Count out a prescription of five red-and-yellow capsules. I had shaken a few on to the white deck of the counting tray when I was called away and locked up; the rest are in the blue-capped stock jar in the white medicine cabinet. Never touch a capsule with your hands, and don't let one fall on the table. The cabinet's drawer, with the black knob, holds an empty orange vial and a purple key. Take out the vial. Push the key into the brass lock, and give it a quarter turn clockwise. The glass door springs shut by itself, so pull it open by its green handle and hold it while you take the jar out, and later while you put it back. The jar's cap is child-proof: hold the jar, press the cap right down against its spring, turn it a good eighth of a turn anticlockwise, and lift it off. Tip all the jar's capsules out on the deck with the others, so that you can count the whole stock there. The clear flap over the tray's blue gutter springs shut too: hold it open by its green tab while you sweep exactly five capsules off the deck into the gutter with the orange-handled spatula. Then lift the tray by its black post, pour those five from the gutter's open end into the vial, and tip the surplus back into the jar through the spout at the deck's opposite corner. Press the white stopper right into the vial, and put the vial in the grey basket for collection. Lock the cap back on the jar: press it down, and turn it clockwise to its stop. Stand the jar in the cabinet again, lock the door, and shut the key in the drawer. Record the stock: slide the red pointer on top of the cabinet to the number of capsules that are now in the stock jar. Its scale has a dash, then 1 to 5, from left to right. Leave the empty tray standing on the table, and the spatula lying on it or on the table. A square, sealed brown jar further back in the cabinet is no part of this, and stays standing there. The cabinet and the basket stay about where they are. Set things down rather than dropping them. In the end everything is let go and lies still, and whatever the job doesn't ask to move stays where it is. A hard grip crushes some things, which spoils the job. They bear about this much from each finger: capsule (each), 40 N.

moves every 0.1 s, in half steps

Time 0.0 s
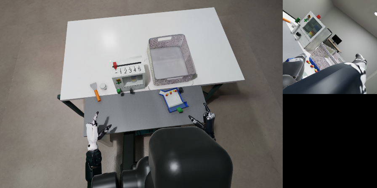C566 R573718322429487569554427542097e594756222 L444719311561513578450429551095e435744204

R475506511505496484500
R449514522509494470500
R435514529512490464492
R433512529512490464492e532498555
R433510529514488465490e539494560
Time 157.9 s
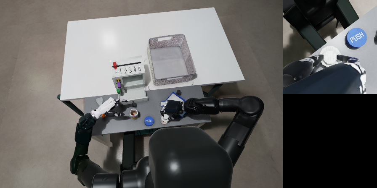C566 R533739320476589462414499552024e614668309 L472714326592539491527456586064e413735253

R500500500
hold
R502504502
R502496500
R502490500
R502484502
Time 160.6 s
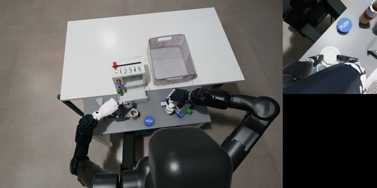C566 R539719332473591469426501567024e617655302 L473719324579561505541442571065e413735252

R518464553508516498490 L506504496516502511500
R514464555508516498490 L508504496514502511500e486490497
R515464563506520498490 L508506494517504515500e480484497
R517462571506522498490 L506512492519506519500
R512470555506516498490 L504506494513504513500
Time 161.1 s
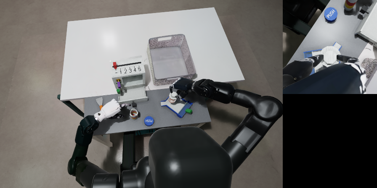C566 R543710345470593478437498577024e616649301 L474721324571569512549438562065e411733252

R506472554504516498490e478476505 L506504494514502511505
R505470562504520498490e472474509 L508506494517502513505e464468494
R507464576506522498490 L508510492519504517500e460464496
R504472554506514498490 L502512492511504515500
R503480556504516498490 L504508494511502515500
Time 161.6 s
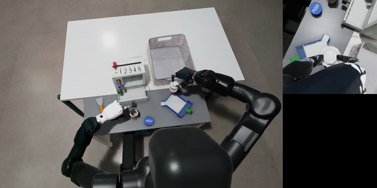C566 R545703358467593485448496585024e610646303 L475723323563574521557437553066e406729251

R501480566502520500490 L506508496517502515500e480478501
R500476580504524500490e453484522 L510506494519504515500e476474501
R497484556502518500490e459482514 L502508494511502515500
R495488558504516500490 L504506496511502513500
R495490570502520502490 L506508496517502515500e484480501
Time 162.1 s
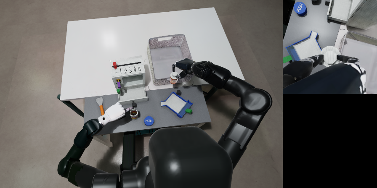C566 R545699373464593491463494593024e603644307 L477725322554578532565437543066e402726250

R496494582502524502490 L510510494519502515500e480476501
R495502556500518500490 L506508492511502513500
R494518554498518502490e453510526 L504508494511502513500
R495530562496522504490e445520532 L506508496517500515500e486482501
R499536576498524502490 L508510494519500515500e484478503
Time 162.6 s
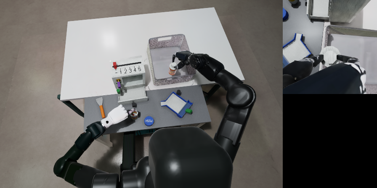C566 R545700388459591498480494598024e592647313 L478727321544578543572440535066e400722250

R494530552498516500490 L506508492511502513500
R498548540496514500490 L506508494511502513500
R502562540494516502490 L506510496517500515500
R508572548494520504490 L510512492517500515500e490484504
R505560532494514502490 L508510492510502508500e484476507
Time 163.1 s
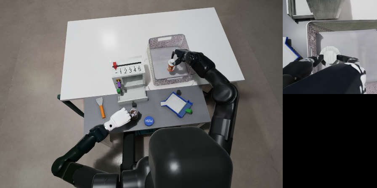C566 R545710399457590501493496600024e584657319 L480730320535577553579445527066e398720250

R505566520494512500490 L506510490511504513505
R509572518496512502490e475542515 L502510498519500515505
R513582523496514502490e473552517 L510514492519500515500
R513568515496510496490 L508514490510500508500e498496502
R506568508498508498490 L511514488512500511500e498498502
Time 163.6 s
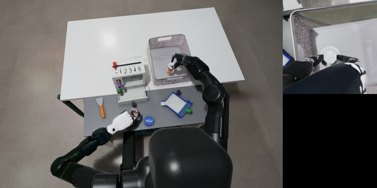C566 R547724403456590502502499600024e579667323 L480732319526572564585451520068e398720249

R504572506498508500490 L508518492521500519500
R506570504498508500490 L508516490519500515500
R506564500498506498490 L511524486519500515500
R504552498 L511528484525500519500
R504534502 L513534481527500521500
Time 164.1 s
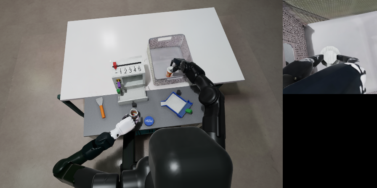C566 R547737403455589503505500600024e578675324 L481737318513558581593466510068e399723246

R504524502 L513536481527502521500e517526475
R504514502 L513538479527502521500e515524473
R502510500 L509540480527502521500
R502510498e488498501 L507542480525502521500
R502510498e488496501 L505544482527502521500
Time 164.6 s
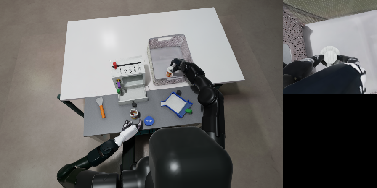C566 R547737404454589504507499600024e577675324 L482743314504534594599484501068e403728240

R502508500 L505542488527502523500
R500508498 L502540492521502521500
R502508498 L502526496513502513500
R504508498 L504516504508500506500
R502508498 L504510510506500504500
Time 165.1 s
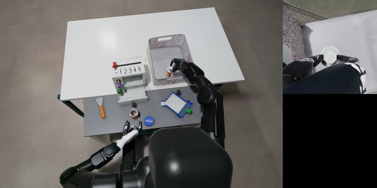C566 R547737404455589504506498600024e576675324 L482750314502519598600498498068e405731237

R502506498 L503508514506500504500
R502506498 L503506516506502504500
R502506498 L503506516508502504500e501498524
R502506498 L503504514506500504500e499496524
R502506498 L502502508
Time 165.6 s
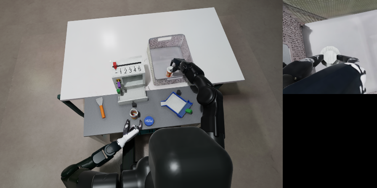C566 R547737404455589504506498600024e576675324 L483751316502515599600501497068e406731240

R502506498e490496502 L502500506
R502506498e490496502
R502506498
R500506498
R500506498
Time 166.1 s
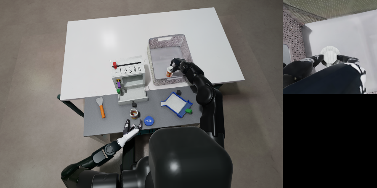C566 R547737404455589504507498600024e575674324 L483751317502514599600501497068e406731240

R502506498
R502506496
R502506496
R502506496
R502506498498500500531 L499502516
R502506498498500500531 L501504532
R502506496498500500521 L502504540
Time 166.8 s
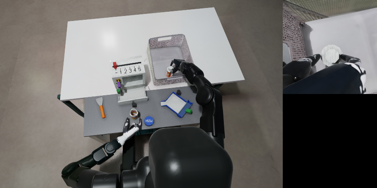C566 R547739404456590503507500600042e575675324 L482752320502515599600503498068e406731243

R500494502500500500506 L506502540
R498494502 L505500530
R500494502 L505496518
R500466506 L504496508500502498460
R499436512 L504498502500502498460e495494512
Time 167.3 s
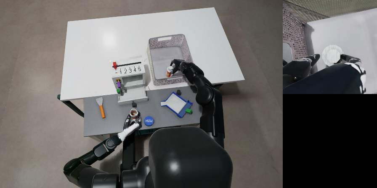C566 R547737403456590501506502600043e575673324 L483753325502515599600503498049e408732247

R500426510508488500505 L502498500500500498460
R498426506516476499500 L502496500500500498460
R499444486516466497508 L500496500500500498460
R503454476518464497507 L500498500500500498460
R502460466518464497508
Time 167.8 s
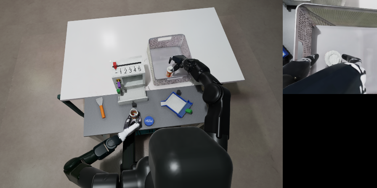C566 R545726400458591500480491598049e580664322 L484753325502515599600502497044e408732248

R502460462518464497507
R498462458518464497508
R498466454518466497507e555470476
R496470450518464495508e557476477
R494472450518466499507 Le496494510
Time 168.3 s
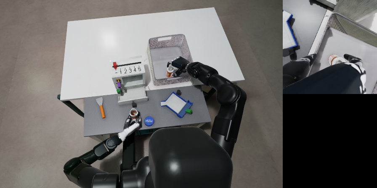C566 R543721389464593501449479584058e591656317 L484753325502514599600502498044e408732248

R494476448516466497508 Le496494510
R493480444516464495506
R493484442516464495508e543488478
R493488442516464495506e545496478
R493490442516466497508
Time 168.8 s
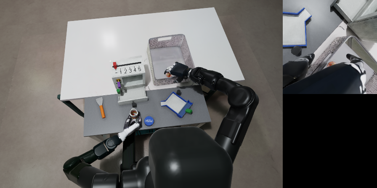C566 R541718375469595504424473559067e600652313 L484752325502514599600502497044e407731249

R493500438514466495506
R491506438514464493508
R487504439514462493506
R487510439512462493508e522506491
R487514439512464493506e520510493
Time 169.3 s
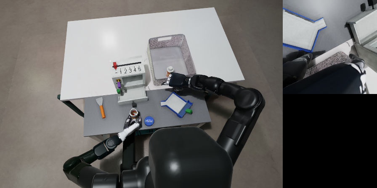C566 R537721360475597507407474527075e604652310 L484752325502514599600502497044e407731249

R485520443512464495500
R485528443510464494500
R482532447508462492500
R480534447508462492500
R478534451508460492500
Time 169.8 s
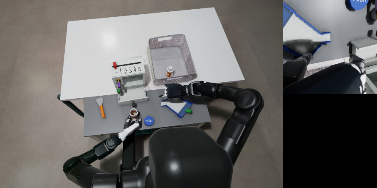C566 R534728347480597510402480493076e604654311 L484752325502514599600502497044e407731249

R476536451506460492500
R476536455506460494500e457498520
R476536457506460494500e449494522
R478534461508460490500
R472528465508460492500
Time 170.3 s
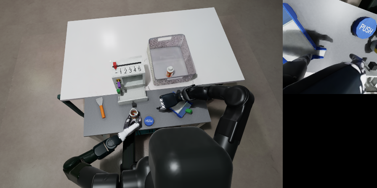C566 R529737337483598509410488458076e595655315 L484752325502514599600502497044e407731249

R472526465508460494500
R474526465508460494500e439496517
R483516477504476496500e449488512
R485512481506476496500
R483508483508474498500
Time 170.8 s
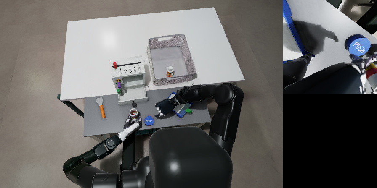C566 R525742329484598510424494435076e586655318 L484752325502514599600502497044e407731249

R485510481506476496500
R487506487504486498500
R490502490504488500500
R492500490506486500500e476488501
R491500488504486500500e474488501
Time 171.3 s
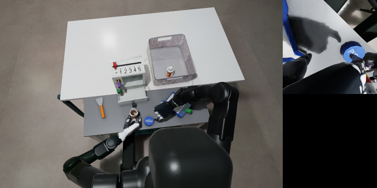C566 R523744326484598511433497426076e581655319 L484752325502514599600502497044e407731249

R491502488506486498500
R490502490506486498500
R491502488504486498500
R492498496504492500500
R494498500
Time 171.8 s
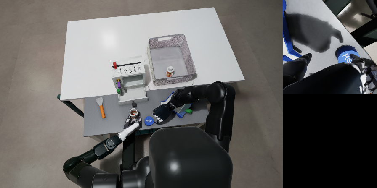C566 R522745323484598512440500420076e578654320 L484752325502514599600502497044e407731249

R498496502
R498496502
R498496504
R498496506
R498498504
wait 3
R490502498
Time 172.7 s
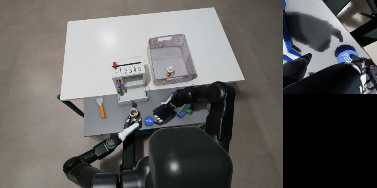C566 R522744323484598512440500420076e577654320 L484752325502514599600502497044e407731249

R478504491
R459508482
R445512473
R445520473
R453526476
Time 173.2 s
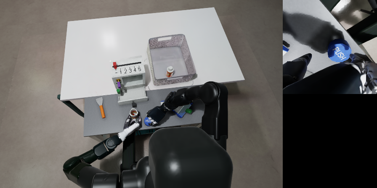C566 R512746320484598514440502420076e571655321 L484752325502514599600502497044e407731249

R465528478
R477520485
R486520491
R492522498
R496524500
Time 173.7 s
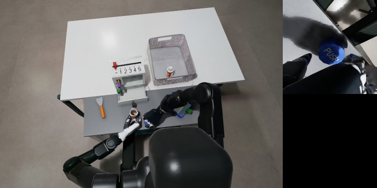C566 R508751318484598513440501420076e566659322 L484752325502514599600502497044e407731249

R498522498
R498520498
R498518498
R498516500
R498516500
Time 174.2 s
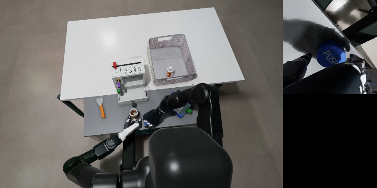C566 R507754318483598513440501420076e566662323 L484752325502514599600502497044e407731249

R500512498498500498460
R500508498498500498460
R500504498498500498460
R500504498500500500460
R502504496500500500460
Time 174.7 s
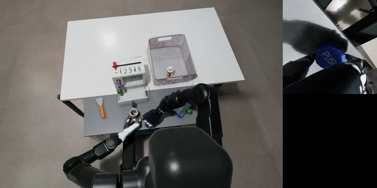C566 R507755319484598513440501420059e565663323 L484752325502514599600502497044e407731249

R502504496498500498460
R502504498
R502502498
R502502498
hold
R502502496
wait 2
R500476500 L500504500
R500452500 L500506500
R496426506508500506490 L502506500
R487412517515502513490 L502502498
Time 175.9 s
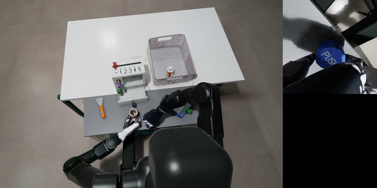C566 R508749317485598513441502419059e566658322 L483753326502514599600502498044e407731249

R487428519513504513490
R477430525513504515490
R469426529513504519490
R467426529513504521490
R457430528509500520490
